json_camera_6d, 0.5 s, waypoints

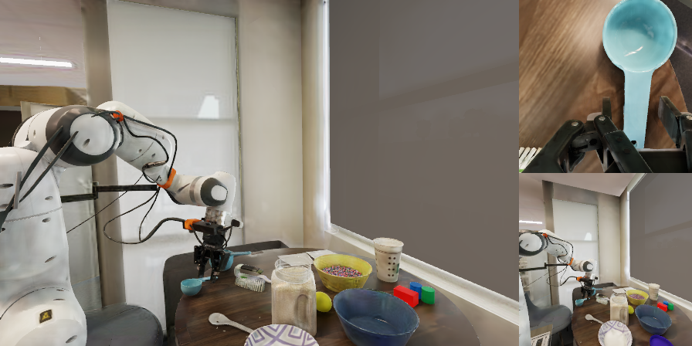R -171 340 816, -15 97 -21, -85 -2 53, 50. Camera 407, -2 -100 -6
{"arm": {"position": [-0.171, 0.340, 0.816], "rotation": [-0.506, -0.255, -0.824, -0.849, -0.017, 0.528], "gripper": 0.050}}

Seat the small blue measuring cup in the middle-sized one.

{"arm": {"position": [-0.171, 0.340, 0.818], "rotation": [-0.507, -0.254, -0.824, -0.849, -0.018, 0.528], "gripper": 0.000}}
